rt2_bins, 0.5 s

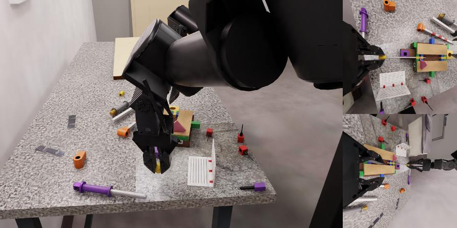R 421 -48 101, 5 78 -62, 100 -1 8, 50. L 374 218 43, 1 -26 -96, -100 -3 0, 14. Camera 242 755 499, 16 -86 -48, -98 -18 0

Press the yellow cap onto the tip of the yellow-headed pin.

0 159 92 126 94 118 121 130 128 111 128 128 128 128 255
